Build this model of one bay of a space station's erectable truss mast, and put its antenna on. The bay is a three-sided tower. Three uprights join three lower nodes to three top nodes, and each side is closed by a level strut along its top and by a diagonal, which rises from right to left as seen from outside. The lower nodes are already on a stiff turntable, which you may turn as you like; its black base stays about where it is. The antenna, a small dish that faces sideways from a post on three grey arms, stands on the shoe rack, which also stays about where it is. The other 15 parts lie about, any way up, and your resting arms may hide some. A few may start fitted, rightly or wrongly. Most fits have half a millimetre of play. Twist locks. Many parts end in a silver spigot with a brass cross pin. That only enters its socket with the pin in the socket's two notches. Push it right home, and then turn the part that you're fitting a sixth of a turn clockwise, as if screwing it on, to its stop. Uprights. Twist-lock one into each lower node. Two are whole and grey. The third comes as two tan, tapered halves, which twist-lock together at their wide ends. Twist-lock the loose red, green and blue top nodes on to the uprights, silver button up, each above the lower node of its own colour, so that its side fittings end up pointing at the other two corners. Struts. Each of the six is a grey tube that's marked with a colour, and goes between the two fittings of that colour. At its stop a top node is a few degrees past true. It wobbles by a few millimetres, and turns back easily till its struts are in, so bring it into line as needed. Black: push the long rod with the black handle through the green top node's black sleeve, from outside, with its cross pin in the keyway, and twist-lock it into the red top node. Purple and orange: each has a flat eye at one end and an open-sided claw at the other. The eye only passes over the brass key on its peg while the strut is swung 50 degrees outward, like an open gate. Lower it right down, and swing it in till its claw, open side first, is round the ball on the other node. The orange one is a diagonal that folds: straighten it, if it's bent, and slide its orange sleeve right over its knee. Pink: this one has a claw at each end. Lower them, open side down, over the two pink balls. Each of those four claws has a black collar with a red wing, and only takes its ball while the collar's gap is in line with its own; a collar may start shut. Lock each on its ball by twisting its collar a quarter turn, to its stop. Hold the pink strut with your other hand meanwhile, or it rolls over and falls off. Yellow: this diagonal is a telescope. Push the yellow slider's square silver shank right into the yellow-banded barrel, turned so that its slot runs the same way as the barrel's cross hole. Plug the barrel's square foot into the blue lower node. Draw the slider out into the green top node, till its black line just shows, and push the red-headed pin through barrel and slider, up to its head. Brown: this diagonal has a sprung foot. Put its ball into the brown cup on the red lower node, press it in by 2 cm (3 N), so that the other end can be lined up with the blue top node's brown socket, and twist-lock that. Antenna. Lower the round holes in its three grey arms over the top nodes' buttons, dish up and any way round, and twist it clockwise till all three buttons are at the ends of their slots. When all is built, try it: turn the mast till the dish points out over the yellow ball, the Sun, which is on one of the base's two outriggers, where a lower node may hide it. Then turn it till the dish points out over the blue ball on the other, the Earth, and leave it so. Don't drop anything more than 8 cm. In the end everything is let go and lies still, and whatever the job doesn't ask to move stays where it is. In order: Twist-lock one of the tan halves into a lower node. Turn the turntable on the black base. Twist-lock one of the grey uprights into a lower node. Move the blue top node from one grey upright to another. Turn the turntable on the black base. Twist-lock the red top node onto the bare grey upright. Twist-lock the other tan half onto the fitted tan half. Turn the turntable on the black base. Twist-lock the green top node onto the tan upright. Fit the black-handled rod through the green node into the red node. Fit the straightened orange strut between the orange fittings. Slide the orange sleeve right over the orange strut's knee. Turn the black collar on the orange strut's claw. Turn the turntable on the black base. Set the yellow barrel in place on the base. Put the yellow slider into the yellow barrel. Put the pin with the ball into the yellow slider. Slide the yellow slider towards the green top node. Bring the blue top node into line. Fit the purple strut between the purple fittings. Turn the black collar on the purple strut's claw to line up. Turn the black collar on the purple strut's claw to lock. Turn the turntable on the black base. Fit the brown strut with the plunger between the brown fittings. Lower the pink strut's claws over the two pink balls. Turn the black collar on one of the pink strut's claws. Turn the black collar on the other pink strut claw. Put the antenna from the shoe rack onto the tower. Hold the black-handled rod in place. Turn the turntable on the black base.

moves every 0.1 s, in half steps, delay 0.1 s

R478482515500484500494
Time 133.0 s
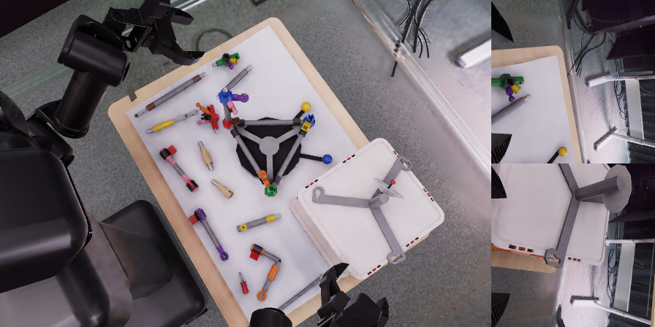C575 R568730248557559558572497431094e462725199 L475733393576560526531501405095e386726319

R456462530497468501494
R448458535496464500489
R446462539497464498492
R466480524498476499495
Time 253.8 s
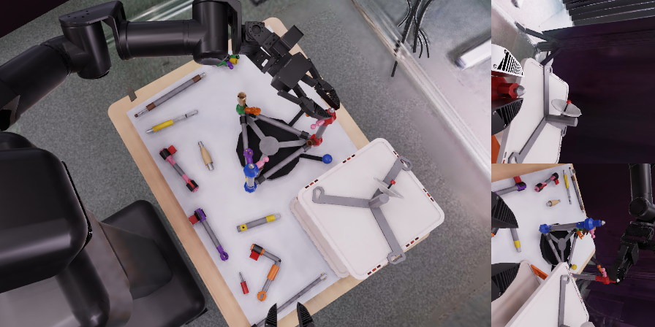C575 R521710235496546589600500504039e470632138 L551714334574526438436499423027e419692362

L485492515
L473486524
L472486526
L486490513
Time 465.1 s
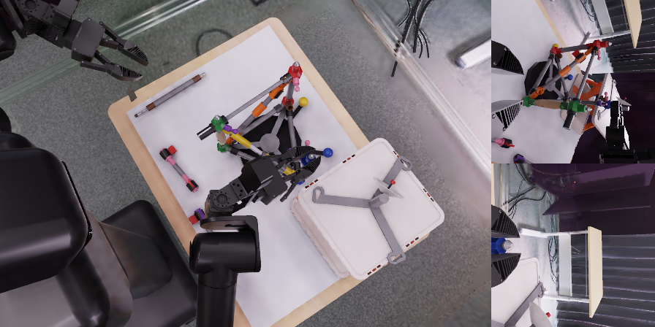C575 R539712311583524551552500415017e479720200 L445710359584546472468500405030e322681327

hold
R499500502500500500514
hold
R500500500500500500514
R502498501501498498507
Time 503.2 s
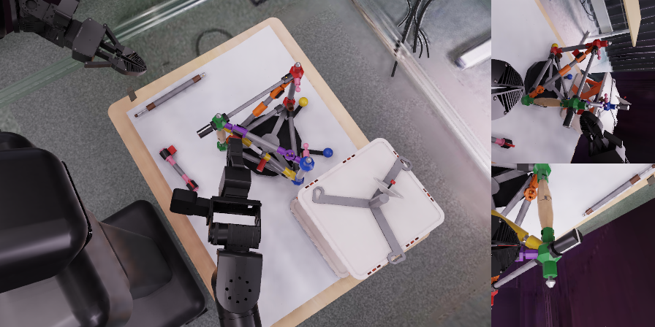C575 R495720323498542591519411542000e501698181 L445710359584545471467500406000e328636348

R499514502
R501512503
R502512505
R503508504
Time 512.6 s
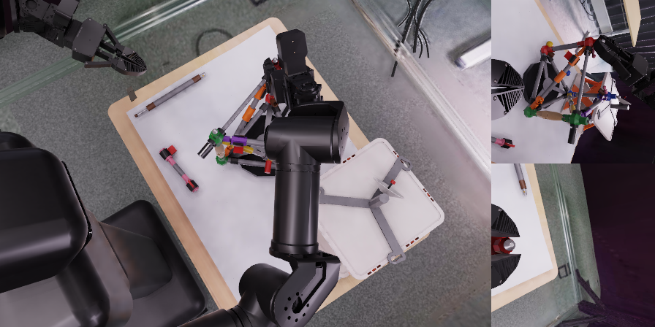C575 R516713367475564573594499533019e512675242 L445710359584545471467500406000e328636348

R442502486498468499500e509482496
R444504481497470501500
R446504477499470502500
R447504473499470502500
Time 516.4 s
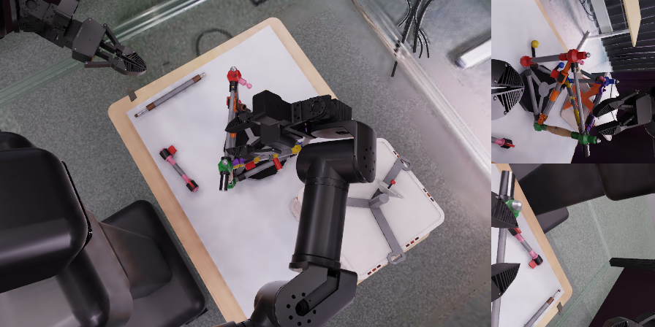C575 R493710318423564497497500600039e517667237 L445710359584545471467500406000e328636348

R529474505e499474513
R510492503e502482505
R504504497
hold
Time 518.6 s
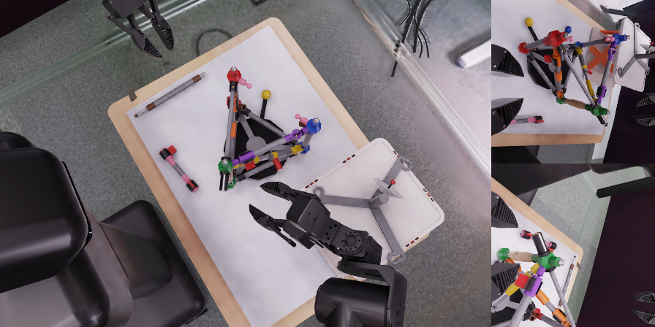C575 R507707286432557546553495585039e517660178 L460699363547569445428495431027e349646369

R508504449501522503500 L561536509499516497506
R508504449503524504500 L555544508497514496500
R508506449503524504500 L553548507496512495500
R503506470501512503500 L530532503497506498500
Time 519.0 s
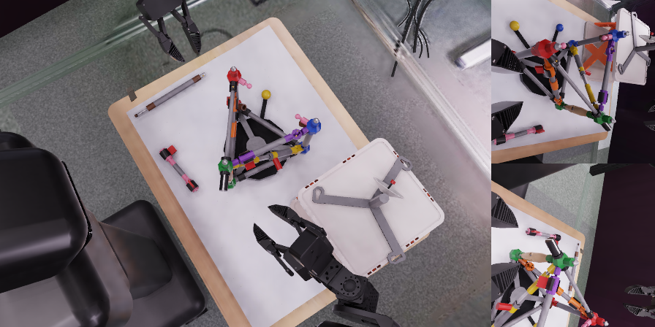C575 R510707276440555559567495574039e509658164 L472707365542568440420496440033e363658376

R502504471501512503500 L526536503497506498500
R506502460503520504500 L535550508497508496500
R510506449503524504500 L540566502496510495500
R503504470501512503500 L524540502498506499500
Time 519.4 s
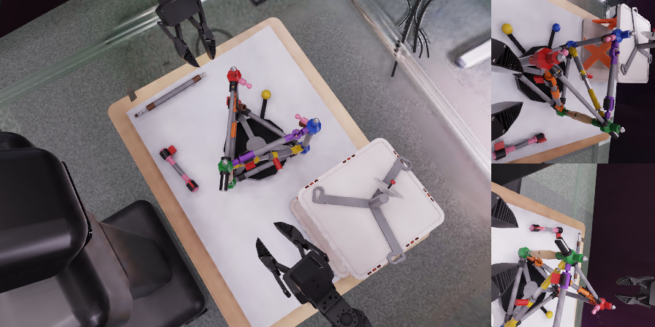C575 R512708268448553567577495564039e502655155 L479716366541565436417497445034e372666378

R503504470501512503500 L520542502498504499500
R506502460503520504500 L527552506496506495500
R510506449500524504500 L529570502495508497500
R503504470501512503500 L517544503
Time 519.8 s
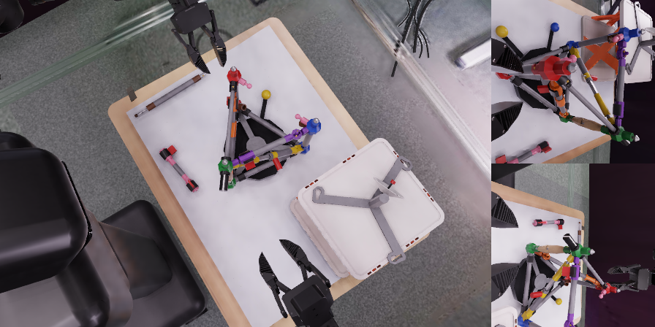C575 R515708260456551574584496553039e494652148 L484725366539563433414499449034e380673377

R504502472501514503500 L513542501497504498500
R508504461503520504500 L519556504496506495500
R510506449503524504500 L521576500495506497500
R503506470501514503500 L511548501
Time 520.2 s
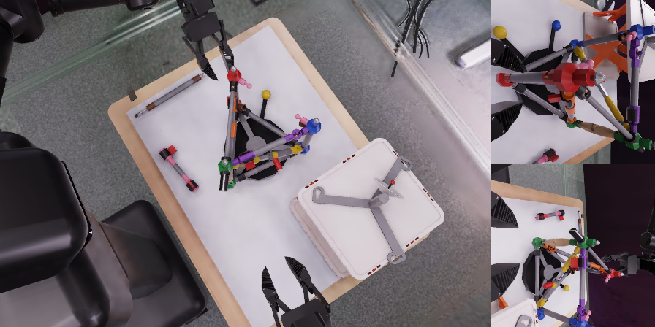C575 R517708253465549580591496542039e486649143 L488736367538560430412500453034e388680375

R505504471501514503500e475476488 L510546503497504501500
R508502465503518504500e468472487 L512554502497506498500
R509504459501518503500 L514560499
R504502468501514503500 L510550503498502499500
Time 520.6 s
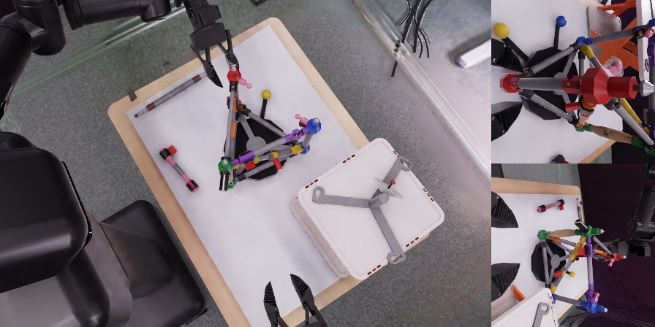C575 R519709246475547584595497530039e479645139 L490746367536558427410500456034e397686372

R505504471501512503500 L505526503
R506504473501512503500 L503508499
R504504477501512503500
R502502480502508501500
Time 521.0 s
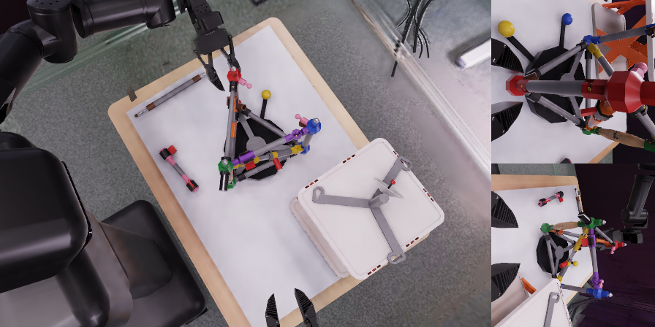C575 R520709240482546587598499521039e474642138 L491751367536558426410500456034e402689370

R501502487502506501500
R502504488499506502500
R502502488499506502500
R502502488499506502500
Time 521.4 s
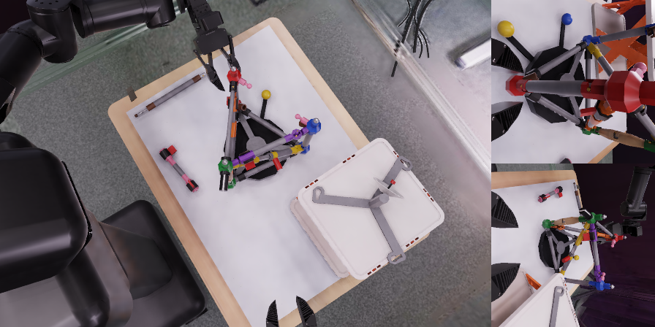C575 R521709237486546588599499516039e471641137 L491751367536558426410500456034e402689370

R501502489502506501500
R499502493
R498502495
hold
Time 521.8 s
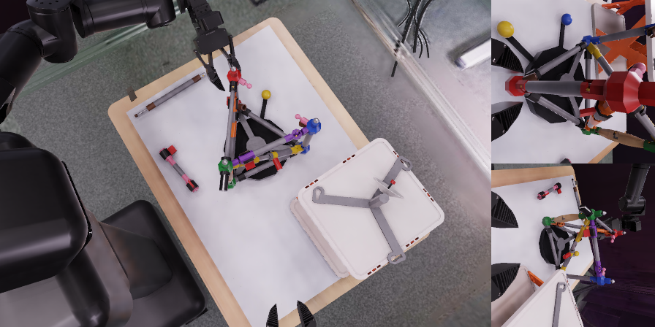C575 R521709235489545589599499513039e469640136 L491751367536558426410500456034e402689370

hold
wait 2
L508512486
L515520474
L513520468
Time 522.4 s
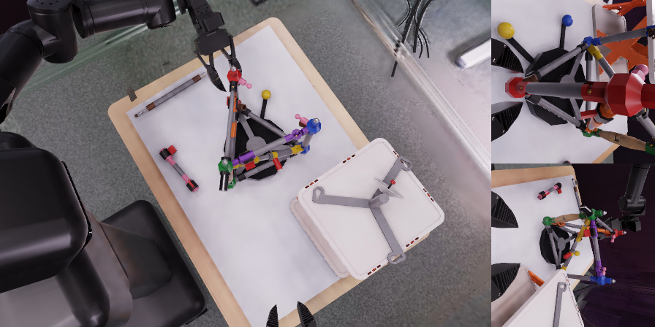C575 R521710235489545589599499513039e469640136 L492752366536558427410500456034e402689370

L507518474
L507516479
L506514481
L505510482
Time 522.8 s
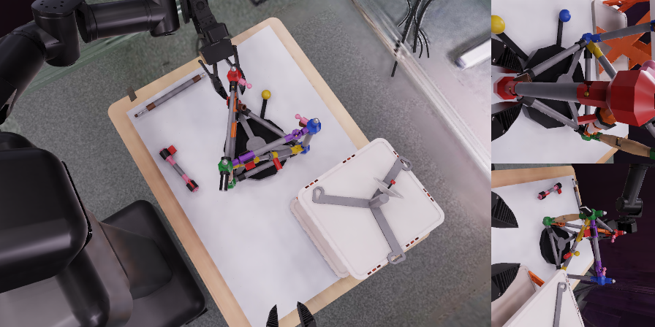C575 R521710235489545589599499513039e469640136 L494755362536558427410500456034e403691369

L503506490
L503506490
L503508490
L504510489
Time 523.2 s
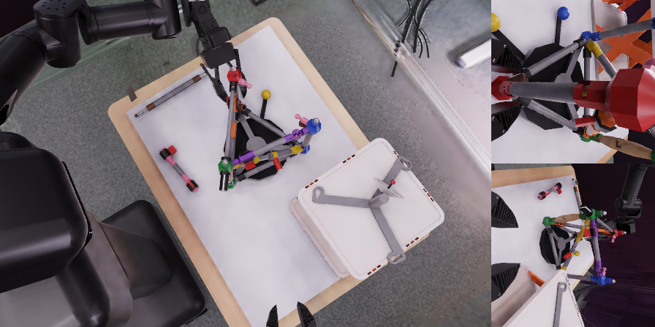C575 R521710235489545589599499513039e469640136 L495756360536558427410500456034e404691368

L502510488
L501508489
L499504493498500499466
L500502496498500499466
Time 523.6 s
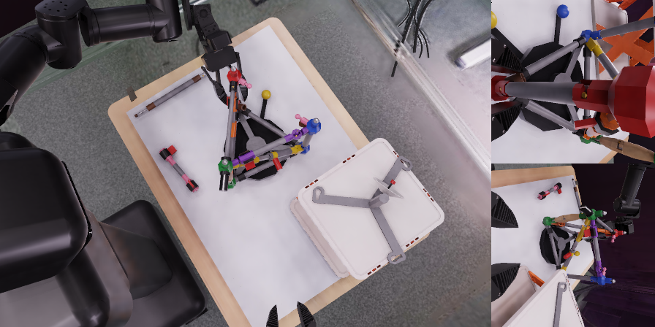C575 R521710235489545589599499513039e469640136 L496757359536558427410500456029e404692368

L501502498500500500476
L501502498500500500482
L501502498500500500482
L501502498500500500482
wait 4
L489500491500486500490
L477500487500472500490
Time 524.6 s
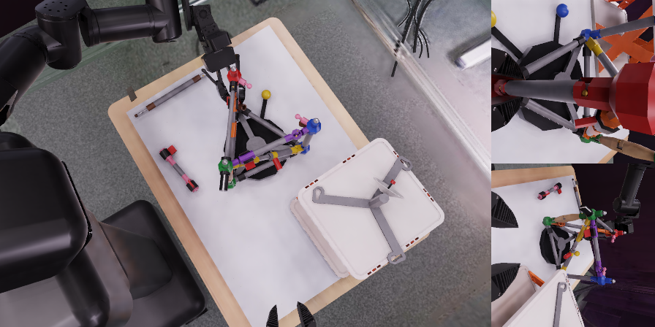C575 R521710235489545589599499513039e469640136 L496758358538558428411501454019e401691368

L465500476498470499490
L464500473497472501490
L465500472499470502490
L466500470499470502490
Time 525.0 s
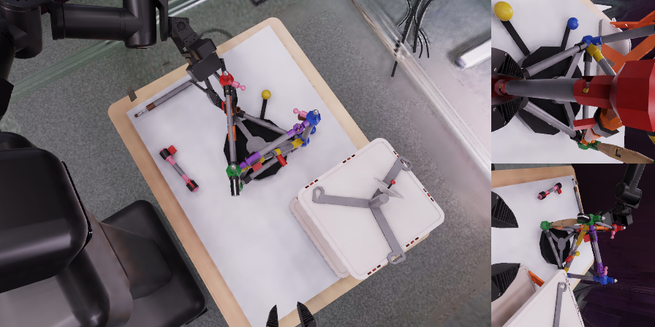C575 R521710235489545589599499513039e469640136 L491758355554557438424501435019e383687372

L468500466499472502490
L471500466497472501490
L474500465498470499490
L475500463497470501490
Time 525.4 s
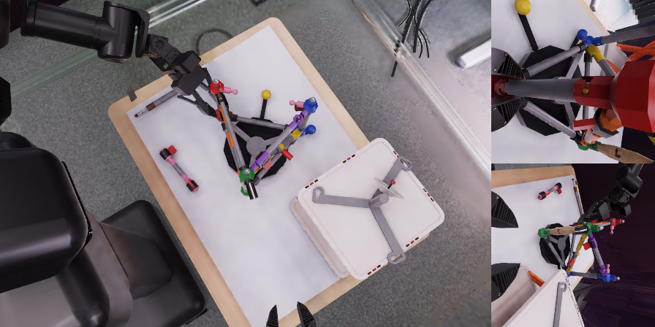C575 R521710235489545589599499513039e469640136 L486758351567557453442501419019e370681373

L479500463499474502490
L483500465499478502490
L495500481497494501490
L505500496497510501490
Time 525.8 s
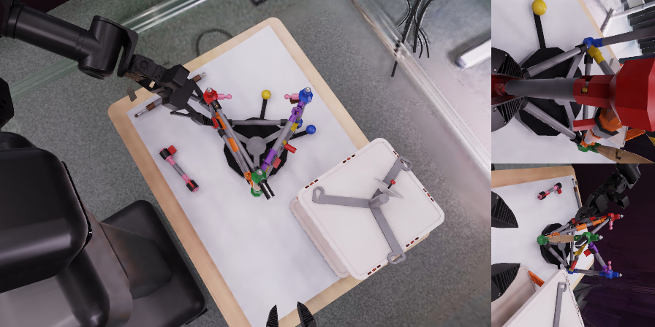C575 R521710235489545589599499513039e469640136 L483758346574558466458501409019e364677373

L511500504498516499490
L516500511498514499490
L520500513500514500490
L522500514501514498490
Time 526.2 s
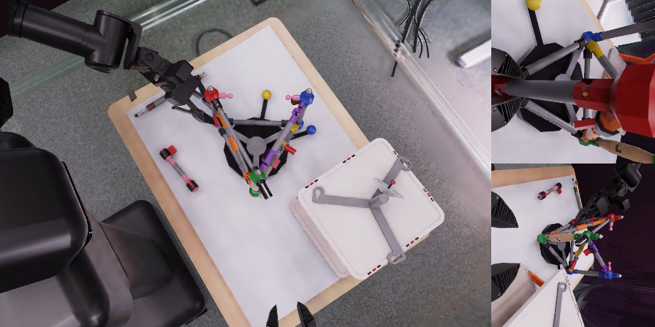C575 R521710235489545589599499513039e469640136 L484758348570558458448500414019e367678373

L523500515501514498490
L523500517500512500490
L523500517500512500490
L524500518499512497490
